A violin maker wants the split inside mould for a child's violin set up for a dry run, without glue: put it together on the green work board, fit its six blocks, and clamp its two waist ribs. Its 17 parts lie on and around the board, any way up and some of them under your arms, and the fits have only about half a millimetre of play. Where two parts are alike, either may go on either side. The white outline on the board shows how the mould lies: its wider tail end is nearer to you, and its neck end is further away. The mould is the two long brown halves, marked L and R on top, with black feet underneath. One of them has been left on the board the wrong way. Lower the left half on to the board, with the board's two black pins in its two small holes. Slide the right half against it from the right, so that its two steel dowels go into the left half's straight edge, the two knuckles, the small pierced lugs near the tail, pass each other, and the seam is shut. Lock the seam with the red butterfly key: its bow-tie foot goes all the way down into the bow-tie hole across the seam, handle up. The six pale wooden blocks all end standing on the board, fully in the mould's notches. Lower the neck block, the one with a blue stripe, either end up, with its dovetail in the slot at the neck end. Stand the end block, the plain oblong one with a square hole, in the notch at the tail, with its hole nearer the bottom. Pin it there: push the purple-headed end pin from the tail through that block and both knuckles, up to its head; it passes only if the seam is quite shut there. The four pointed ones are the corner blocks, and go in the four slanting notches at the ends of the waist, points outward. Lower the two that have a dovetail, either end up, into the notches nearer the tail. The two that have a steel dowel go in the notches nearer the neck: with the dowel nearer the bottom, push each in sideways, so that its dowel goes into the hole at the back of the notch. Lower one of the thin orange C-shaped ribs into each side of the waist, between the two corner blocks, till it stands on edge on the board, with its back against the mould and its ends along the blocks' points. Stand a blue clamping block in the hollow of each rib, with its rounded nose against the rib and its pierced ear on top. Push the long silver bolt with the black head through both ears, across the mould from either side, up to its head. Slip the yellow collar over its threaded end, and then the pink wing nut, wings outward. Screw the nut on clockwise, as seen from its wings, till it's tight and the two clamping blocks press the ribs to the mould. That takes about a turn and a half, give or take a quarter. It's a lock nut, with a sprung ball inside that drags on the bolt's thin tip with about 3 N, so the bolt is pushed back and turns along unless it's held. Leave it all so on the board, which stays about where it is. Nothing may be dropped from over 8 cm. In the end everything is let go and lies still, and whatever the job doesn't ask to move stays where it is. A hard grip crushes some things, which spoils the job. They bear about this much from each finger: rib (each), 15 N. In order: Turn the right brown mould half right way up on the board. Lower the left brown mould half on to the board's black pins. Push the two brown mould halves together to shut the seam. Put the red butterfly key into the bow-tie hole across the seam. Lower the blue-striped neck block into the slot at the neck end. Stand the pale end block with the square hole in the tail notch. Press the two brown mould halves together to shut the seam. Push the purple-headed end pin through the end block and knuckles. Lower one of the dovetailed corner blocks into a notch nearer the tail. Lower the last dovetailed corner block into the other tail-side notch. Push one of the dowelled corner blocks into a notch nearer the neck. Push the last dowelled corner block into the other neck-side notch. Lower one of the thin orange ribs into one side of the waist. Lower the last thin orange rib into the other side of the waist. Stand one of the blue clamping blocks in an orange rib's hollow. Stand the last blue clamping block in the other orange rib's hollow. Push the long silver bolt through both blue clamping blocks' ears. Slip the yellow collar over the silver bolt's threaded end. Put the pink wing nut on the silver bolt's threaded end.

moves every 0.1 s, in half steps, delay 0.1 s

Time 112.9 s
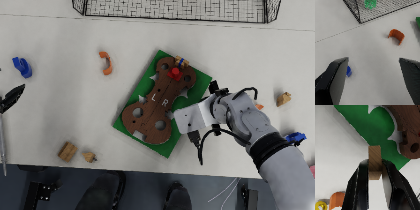C577 R521688294476594522471471591014e548624245 L423665305546550574585501447059e400641227

R439478483495526540490
R439478483495526540490
R439480483495526542490
R441480483495526540490
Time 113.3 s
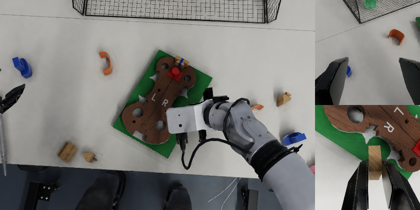C577 R512686290457587524495471596014e550625242 L423665305546550574585501447059e400641227

R441480483495524540490
R443480483495524540490
R443480483495526540490
R443480483493526541490
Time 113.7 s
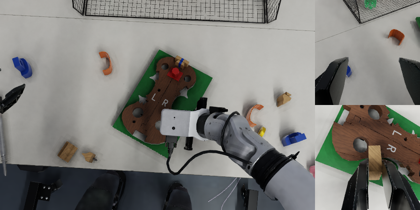C577 R504685286444578528516477596014e552628240 L423665305546550574585501447059e400641227

R440480481493524541490
R442482481495524540490
R443480483497524540490
R458480489498516527490
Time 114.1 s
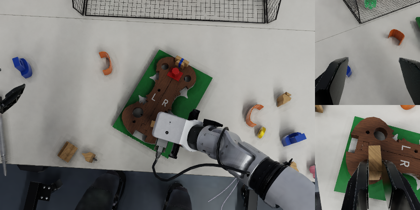C577 R496685282433566534535488593014e554631239 L423665305546550574585501447059e400641227

R463480490500514525490
R463484492500512525490
R460486489498512527490
R470484493501508520490
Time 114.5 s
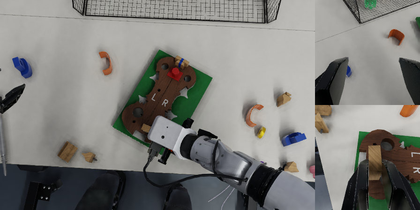C577 R491685281429559539545495589014e554634238 L423665305546550574585501447059e400641227

R474486494501504514490
R478492495501504512490
R478498495501504512490
R478498495501504512490
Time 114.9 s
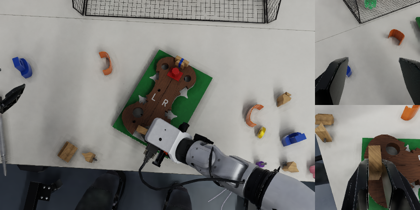C577 R489686280428555541549499587014e554636239 L423665305546550574585501447059e400641227

R478498495503502512490
R483496496502502510490e501520496
R487494497503500505490
R490486502505498503490
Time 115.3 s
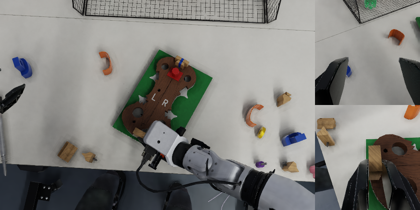C577 R487688279426553542551503586014e554639239 L423665305546550574585501447059e400641227

R490484500505496503490
R491486498505496503490
R492486500505498503490
R493490497
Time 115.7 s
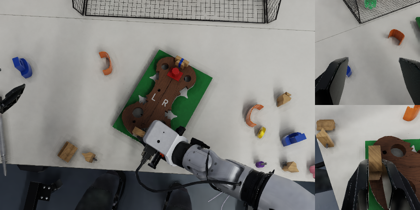C577 R487687279426552543551502586014e554640238 L423665305546550574585501447059e400641227

R496496499
hold
hold
hold
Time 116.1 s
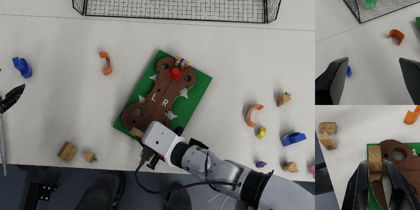C577 R486686279425551543551501586014e554640238 L423665305546550574585501447059e400641227

R502506500
R504510499
R504510499
R502510501
R500510500
